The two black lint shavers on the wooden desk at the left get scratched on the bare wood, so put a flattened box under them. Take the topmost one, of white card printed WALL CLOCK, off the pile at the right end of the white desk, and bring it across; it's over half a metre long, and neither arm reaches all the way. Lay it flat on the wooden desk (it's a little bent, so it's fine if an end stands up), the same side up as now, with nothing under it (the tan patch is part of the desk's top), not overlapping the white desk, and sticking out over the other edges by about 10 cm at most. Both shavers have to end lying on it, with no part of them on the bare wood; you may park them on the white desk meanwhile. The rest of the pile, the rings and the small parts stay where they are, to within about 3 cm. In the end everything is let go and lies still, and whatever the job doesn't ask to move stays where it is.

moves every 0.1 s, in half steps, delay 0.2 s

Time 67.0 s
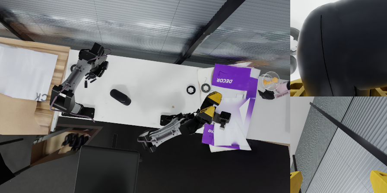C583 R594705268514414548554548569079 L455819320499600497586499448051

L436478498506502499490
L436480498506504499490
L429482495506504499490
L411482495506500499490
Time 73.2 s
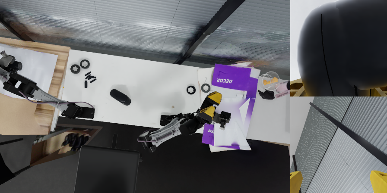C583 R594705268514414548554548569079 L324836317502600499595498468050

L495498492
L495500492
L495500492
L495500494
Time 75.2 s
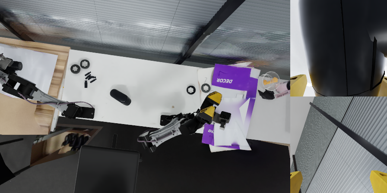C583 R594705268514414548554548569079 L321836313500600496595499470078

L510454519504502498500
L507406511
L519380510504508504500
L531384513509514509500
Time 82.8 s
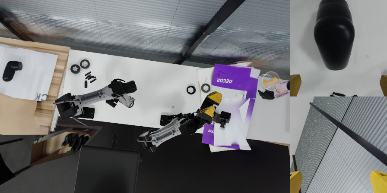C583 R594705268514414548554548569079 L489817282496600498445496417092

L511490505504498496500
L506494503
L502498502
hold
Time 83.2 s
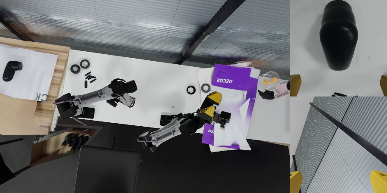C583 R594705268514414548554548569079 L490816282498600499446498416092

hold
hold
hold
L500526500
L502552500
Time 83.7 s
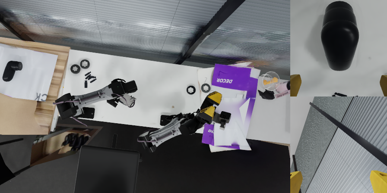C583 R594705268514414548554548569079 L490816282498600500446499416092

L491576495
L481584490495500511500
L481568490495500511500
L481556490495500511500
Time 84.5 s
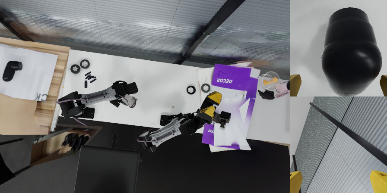C583 R594705268514414548554548569079 L494830283502600501445502416092

L479534492497500508500
L481534492497500508500
L479534492497500508500
L479534492497500508500
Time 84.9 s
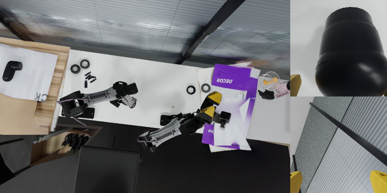C583 R594705268514414548554548569079 L494834283502600501445502416092

L479528492497500508500
L479522492497500508500
L479518494497500508500
L481516494497498506500
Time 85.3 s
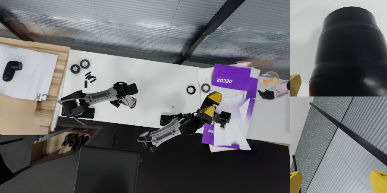C583 R594705268514414548554548569079 L494836283502600501445502416092

L483514496497498506500
L492508497
L496504498
hold
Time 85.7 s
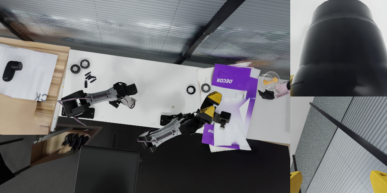C583 R594705268514414548554548569079 L492838282499600500445499416092

hold
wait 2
L500500500500500500460
L500500498500500500460
L500500498500500500460
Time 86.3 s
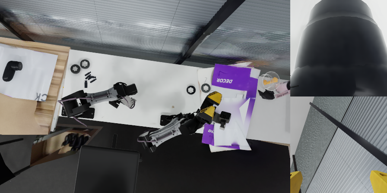C583 R594705268514414548554548569079 L491838282498600500446499416082

L500500500500500500460
L500498500500500500460
L500498500500500500460
L493454507
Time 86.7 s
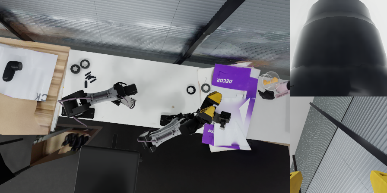C583 R594705268514414549554548569079 L491838282498600500446499416057

L485408512
L483370528503496492490
L495348551508492479490
L480382560508484479490
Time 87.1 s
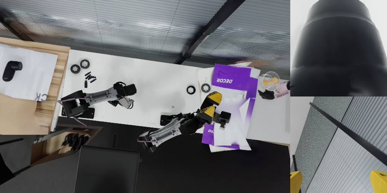C583 R594705268514414549554548569079 L486833281489599496447491416057

L464426562508478483490
L454456559507476489490
L445468556505474491490
L437476554505474493490
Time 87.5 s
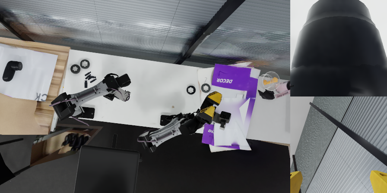C583 R594705268514414549554548569079 L480818289496600498458496409057

L438482546504476496490
L436484544504474496490
L432486547504474496490
L434486545504474496490
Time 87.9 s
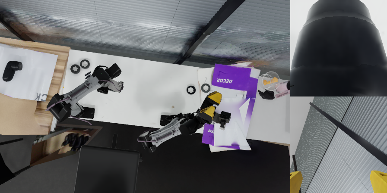C583 R594705268514414549554548569079 L470816298497600498475497403057

L434486541504476496490
L431486539504474498490
L433486535504476498490
L431486531506476497490
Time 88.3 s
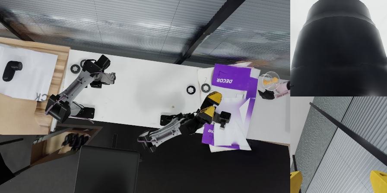C583 R594705268514414549554548569079 L457816307498600497496497400057

L425486530506474497490
L428484525506476497490
L426486523506476497490
L422486520506474499490
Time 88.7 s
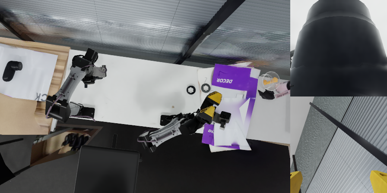C583 R594705268514414549554548569079 L447816312498600497512497401057

L425486515506476499490
L425486511506476499490
L419486510506474499490
L423486510506476499490
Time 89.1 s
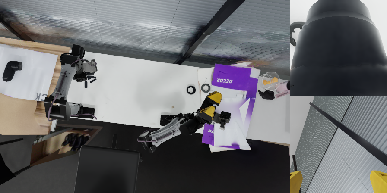C583 R594705268514414549554548569079 L434816315499600497530497405057

L422486506506476499490
L420486506506476501490
L422486506506476501490
L420486508506476501490
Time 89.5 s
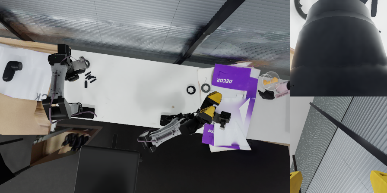C583 R594705268514414549554548569079 L421816315500600497547497412057

L415484510506474501490
L417482514506476501490
L415480514508474503490
L413480513508474503490
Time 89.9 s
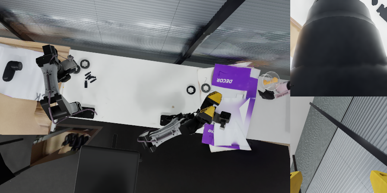C583 R594705268514414549554548569079 L408817314501600495562496422057

L417480512508474503490
L415482512506474503490
L411482511507474505490
L413482511507474505490
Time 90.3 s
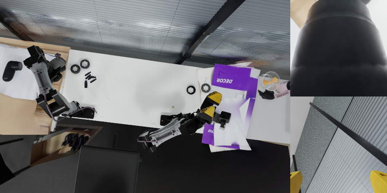C583 R594705268514414549554548569079 L395817313502600495575495434057

L410482509507472505490
L406482509507470505490
L410482509507470505490
L410492507507470505490
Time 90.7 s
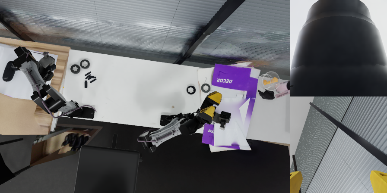C583 R594705268514414549554548569079 L382817314503600496585496447057

L410500507505472506490
L408508505505470506490
L424526505505478506490
L440536508507488507490
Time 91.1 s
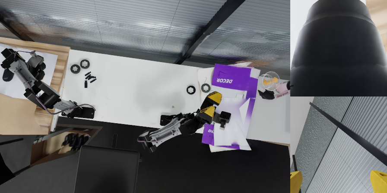C583 R594705268514414549554548569079 L369819313504600496592495462057

L456536506505494506490
L470536501
L479532494
L485528495
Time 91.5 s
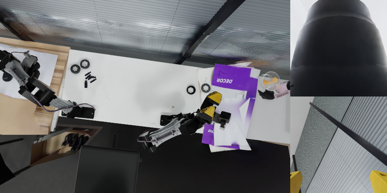C583 R594705268514414549554548569079 L360827314501600498595498469057

L487522495
L490518497
L492516497
L490516497
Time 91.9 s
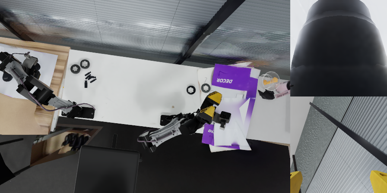C583 R594705268514414549554548569079 L359831314502600498595498470057

L490516497
L490516497
L492512497
L492508497
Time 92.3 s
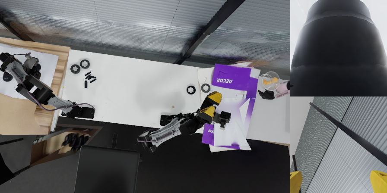C583 R594705268514414549554548569079 L359834314501600498595498470057

L492508497
L492508497
L492508497
L492508497
L492508497
L492506497
L492506497
L492506497
L492506497
L492506497
L494506497
L494506497
L494506497500500500522
L494506497500500500522
L494506497500500500519
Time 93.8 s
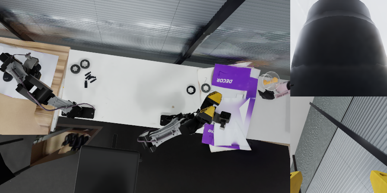C583 R594705268514414549554548569079 L359834314501600499595498470058

L504498496
L504494502
L504494502
L502494502
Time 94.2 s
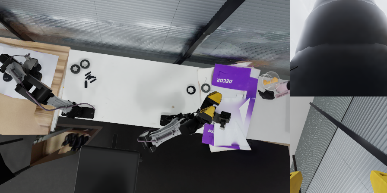C583 R594705268514414549554548569079 L357836314501600499595499470078

L502454502
L500414504
L489378511505502508500
L478356520509502513500
L482350518512500515500
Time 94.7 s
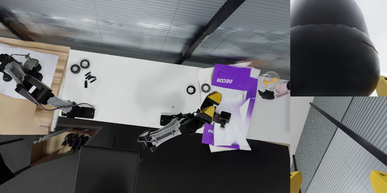C583 R594705268514414549554548569079 L360829312507600494595492470078

L483354516510500515500
L485398514509500513500
L487440513509500511500
L495472507505500508500
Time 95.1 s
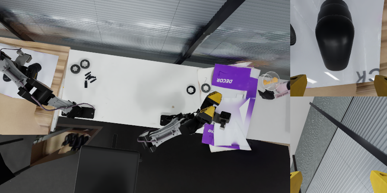C583 R594705268514414549554548569079 L358811313505600496595494470078

L496478504505500506500
L496478504505500506500
L496478504505500506500
L496480504503500506500
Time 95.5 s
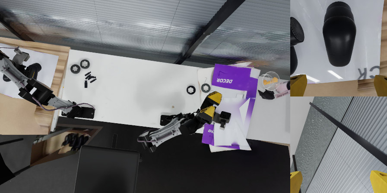C583 R594705268514414549554548569079 L357808314503600497595496470078

L498484502503500506500
L500488502
L500492500
L500496500
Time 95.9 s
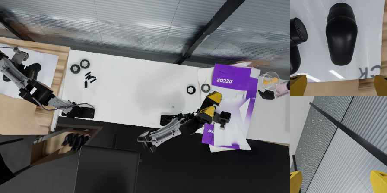C583 R594705268514414549554548569079 L357806314502600499595498470078

hold
hold
hold
hold
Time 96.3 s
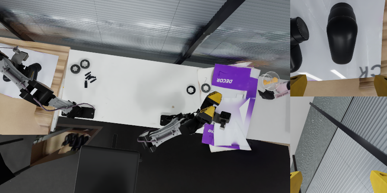C583 R594705268514414549554548569079 L357805314501600499595499470078

hold
hold
hold
hold
